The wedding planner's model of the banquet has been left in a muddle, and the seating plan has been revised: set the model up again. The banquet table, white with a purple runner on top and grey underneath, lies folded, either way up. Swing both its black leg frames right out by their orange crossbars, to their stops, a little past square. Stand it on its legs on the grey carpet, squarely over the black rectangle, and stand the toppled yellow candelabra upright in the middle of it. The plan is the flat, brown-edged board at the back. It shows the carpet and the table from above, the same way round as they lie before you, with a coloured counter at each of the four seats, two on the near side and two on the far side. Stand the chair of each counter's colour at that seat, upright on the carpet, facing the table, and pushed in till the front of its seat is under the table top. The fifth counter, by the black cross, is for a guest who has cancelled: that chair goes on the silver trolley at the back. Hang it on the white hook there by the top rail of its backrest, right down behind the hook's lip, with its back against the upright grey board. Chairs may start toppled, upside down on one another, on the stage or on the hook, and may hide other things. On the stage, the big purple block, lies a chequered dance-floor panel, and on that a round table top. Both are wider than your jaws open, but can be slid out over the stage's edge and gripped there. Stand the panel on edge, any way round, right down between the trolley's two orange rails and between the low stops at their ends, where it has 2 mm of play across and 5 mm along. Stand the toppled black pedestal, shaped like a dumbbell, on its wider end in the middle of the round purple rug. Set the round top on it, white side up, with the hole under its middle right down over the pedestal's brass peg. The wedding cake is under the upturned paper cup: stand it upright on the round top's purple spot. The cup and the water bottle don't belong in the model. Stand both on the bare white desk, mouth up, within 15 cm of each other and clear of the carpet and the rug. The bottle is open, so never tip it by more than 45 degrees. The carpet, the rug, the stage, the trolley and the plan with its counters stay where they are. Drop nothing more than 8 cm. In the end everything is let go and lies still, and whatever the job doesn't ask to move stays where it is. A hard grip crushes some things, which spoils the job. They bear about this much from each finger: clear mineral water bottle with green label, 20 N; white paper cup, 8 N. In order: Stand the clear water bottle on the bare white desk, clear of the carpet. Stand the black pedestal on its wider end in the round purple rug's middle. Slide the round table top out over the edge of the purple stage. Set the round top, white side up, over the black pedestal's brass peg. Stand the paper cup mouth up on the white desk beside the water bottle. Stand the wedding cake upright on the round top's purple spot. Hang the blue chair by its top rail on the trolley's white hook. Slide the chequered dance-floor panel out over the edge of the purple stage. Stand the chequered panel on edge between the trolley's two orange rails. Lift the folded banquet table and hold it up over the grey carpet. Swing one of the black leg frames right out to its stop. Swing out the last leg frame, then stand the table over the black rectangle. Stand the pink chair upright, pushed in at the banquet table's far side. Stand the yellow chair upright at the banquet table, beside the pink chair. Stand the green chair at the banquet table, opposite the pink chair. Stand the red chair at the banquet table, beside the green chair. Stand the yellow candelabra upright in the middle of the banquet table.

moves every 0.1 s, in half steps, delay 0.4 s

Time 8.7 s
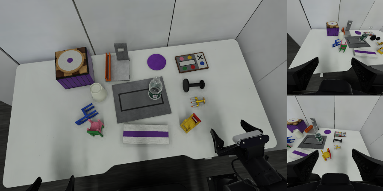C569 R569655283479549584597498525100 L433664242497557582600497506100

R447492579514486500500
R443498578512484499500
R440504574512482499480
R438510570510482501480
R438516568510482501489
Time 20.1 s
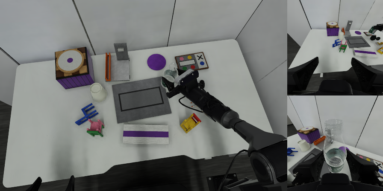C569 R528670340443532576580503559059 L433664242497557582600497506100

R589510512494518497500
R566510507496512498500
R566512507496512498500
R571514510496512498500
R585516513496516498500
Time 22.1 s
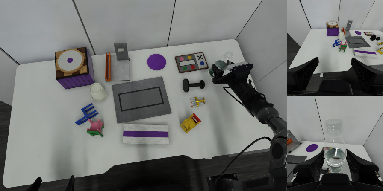C569 R583673353474533591597504526059 L433664242497557582600497506100

R565548513498512500500
R557544510498510500500
R544542507498508500500
R530540505498506498500
R522538504
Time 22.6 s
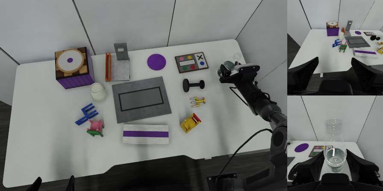C569 R596680356482533593598504518059 L433664242497557582600497506100

R520534502
R518530500
R516526500498504500500
R516526500
R516526500
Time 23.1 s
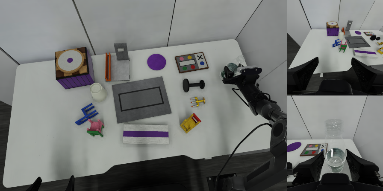C569 R602686358486534593599504514059 L433664242497557582600497506100

R516526500
R512520499
R510514499
R506512499
R506510497
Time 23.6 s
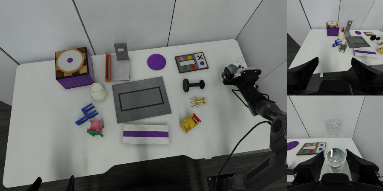C569 R604690358487534593599504512059 L433664242497557582600497506100

R506510497
R506512497
R506510497
R504508498
R502504498
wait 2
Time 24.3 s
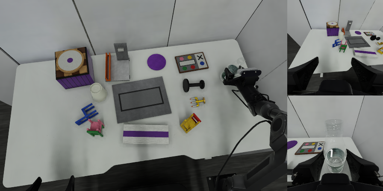C569 R605692358487534593599504512059 L433664242497557582600497506100

hold
R500500500500502500532
R500500500500502500532
R500504498498500500520
R496508498
R496508496
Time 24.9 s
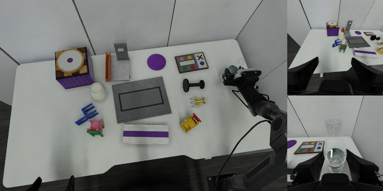C569 R605692358488534593599504512065 L433664242497557582600497506100

R498508498
R498508498
R501496470
R504484442
R506486444
R504494466
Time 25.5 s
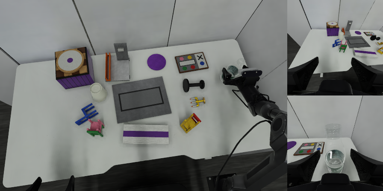C569 R606691358488533594599504511090 L433664242497557582600497506100

R500500486
R509506477493506507500
R520510460487514511500
R529520455480526516500
R533532457474532519500
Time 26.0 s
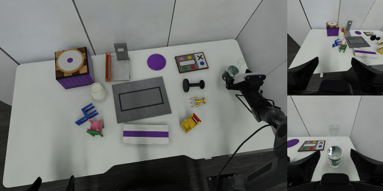C569 R607689352488534593599502512090 L433664242497557582600497506100

R532538461474536521495
R530538465473538523495
R526538467473538525493
R522536468473538525493
R515534470475536527493
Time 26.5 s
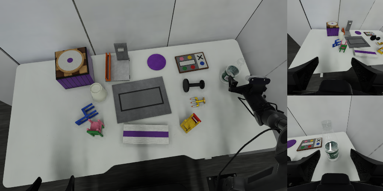C569 R611691346497543590600509499089 L433664242497557582600497506100

R511532471477536528493
R505530474477538528493
R500526478479538528493
R496520483479536530493
R492518485481536530493
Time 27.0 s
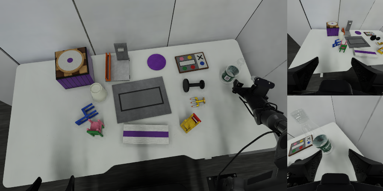C569 R617696340511557582594520474079 L433664242497557582600497506100

R483516486481536530493
R475514487481532528493
R469512491480534532493
R463510492482534534493
R454508493482532534493
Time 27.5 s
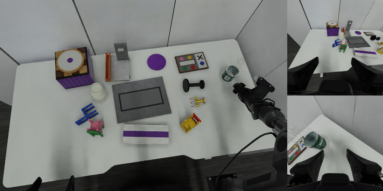C569 R617701336517571568579531447066 L433664242497557582600497506100

R449508492480532536493
R440506495480530536493
R436504499480530538493
R427504502478528538493
R421504505478526540493
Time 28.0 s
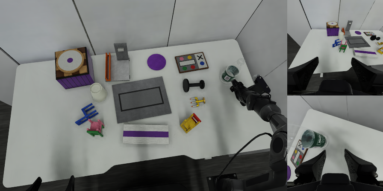C569 R612703334516583554558536428054 L433664242497557582600497506100

R413500509476524540494
R408496512477522542500
R433500507483516530500
R432498511483512528500
R432498513483510526500
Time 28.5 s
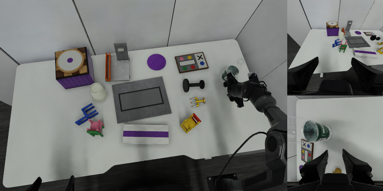C569 R598701336502591540532538413041 L433664242497557582600497506100

R432496515483510526500
R449500508488508521500
R457508505488506517500
R459514506488504515500
R461516508491504513500
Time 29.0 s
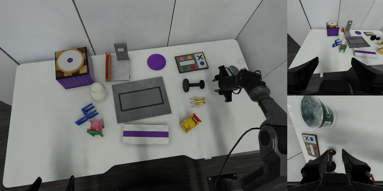C569 R584698340487594532516534407039 L433664242497557582600497506100

R463514506491502511500
R469512505491502509500
R472512503493502509500
R474512501493502509500
R474512501493502509500
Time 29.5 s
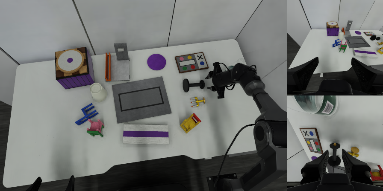C569 R577698342480594528510530405039 L433664242497557582600497506100

R476512501493502509500
R480512500493502507500
R484512496493502505500
R489510495494500503500
R490510495
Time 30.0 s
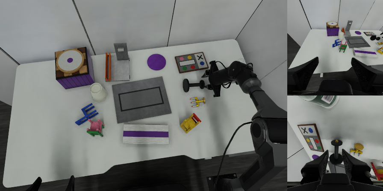C569 R573698344476593527507529405039 L433664242497557582600497506100

R492510495
R492510495
R492508497
R494504499
hold
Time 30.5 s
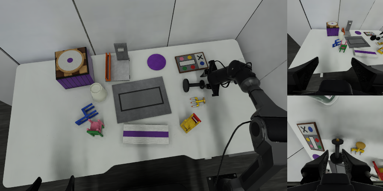C569 R571699345474593526506528404039 L433664242497557582600497506100

hold
hold
hold
R496520504
R491540507
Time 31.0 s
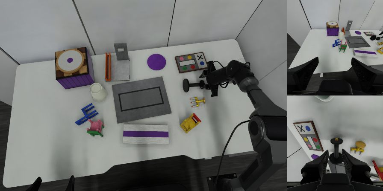C569 R570700344473593524506527404039 L433664242497557582600497506100

R489552507
R489556509500502498500
R491548505
R494540503
R498526500
R500514500
R502508498
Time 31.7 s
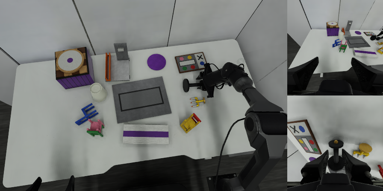C569 R568706345473593523505525403039 L433664242497557582600497506100

R502506496
R502506498
R502506498
R502504498498498500492
R500504496498498500492
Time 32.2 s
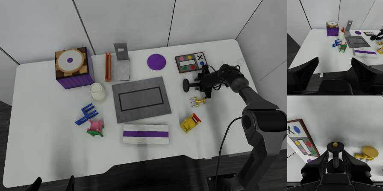C569 R567711346473594523504525403039 L433664242497557582600497506100

R500502498498500500485
R500500498500500500485
R500500498500500500485
R500500498500500500488
R500500500500500500489
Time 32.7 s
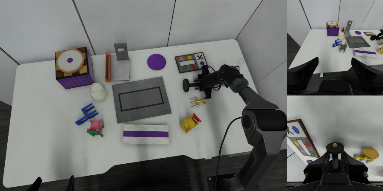C569 R567711346474594523505525403029 L433664242497557582600497506100

R500500498500500500493
R500500498500500500493
R500484498500500500493
R500470498
R500452498
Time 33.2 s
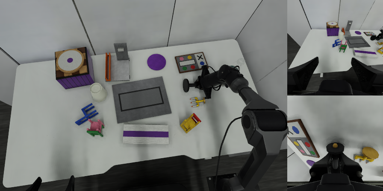C569 R567712346474594523505525403017 L433664242497557582600497506100

R500434502
R501444508
R501458510
R501476510
R501482508
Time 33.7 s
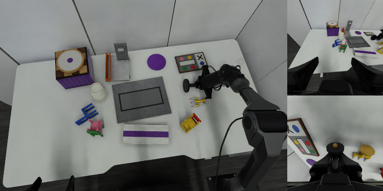C569 R567709344473594522505524403017 L433664242497557582600497506100

R501482510
R503482510
R501484510
R499488506
R500494502
hold
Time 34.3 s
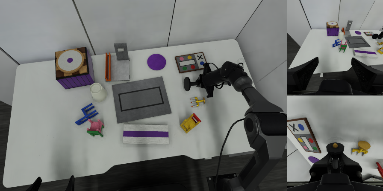C569 R567705344473594522505524403017 L433664242497557582600497506100

hold
hold
R486490519510492499490
R472482537520484498490
R456482554530476497490
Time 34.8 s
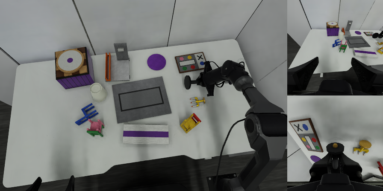C569 R567703346474594523505525403017 L433664242497557582600497506100

R450488567537472496490
R446494571541472496490
R446500573541474494490
R446498571541476492490
R446496571541476490490
R448492569542476488490
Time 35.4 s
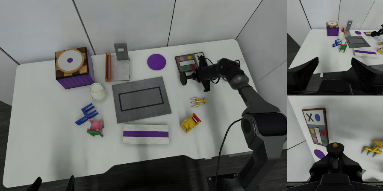C569 R561699353471590534517539410017 L433664242497557582600497506100

R448492567543478489490
R451490565544480487490
R451488563544482485490
R453488561544484481490
R455486557545486479490
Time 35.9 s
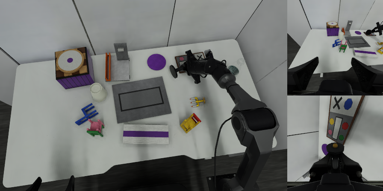C569 R549698366468580551535560428017 L433664242497557582600497506100

R460486556543488477490
R462484552543490475490
R465484548543492473490
R465484544543494473490
R467484541541496470490
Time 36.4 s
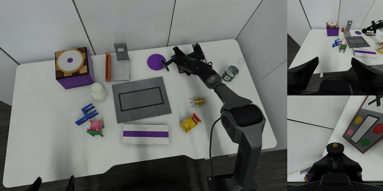C569 R538696377468566567551572453017 L433664242497557582600497506100

R470484537542498466490
R474482533540500464490
R479484528538504464490
R483486522534508462490
R486488519535510460490
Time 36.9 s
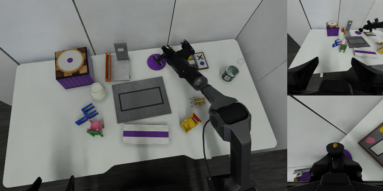C569 R528693385472551581566571477017 L433664242497557582600497506100

R489492513531512459490
R491494507529512457490
R496496502527514457490
R498496498525516454490
R501498492521520454490
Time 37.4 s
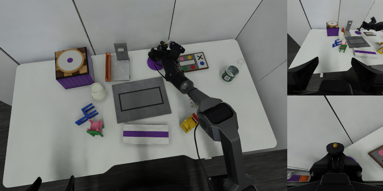C569 R522691389483536591582557493017 L433664242497557582600497506100

R503502488519522454490
R506508483515522453490
R507512477513522453490
R510518481510518463490
R511520487507514475490
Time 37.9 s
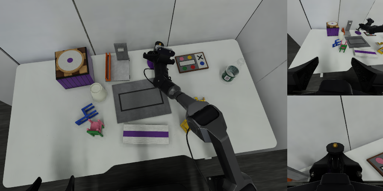C569 R518691388497524597594533494017 L433664242497557582600497506100

R513520493504512484490
R513518495504510486490
R513516495503510488490
R513516495503508488490
R511518495503508488490
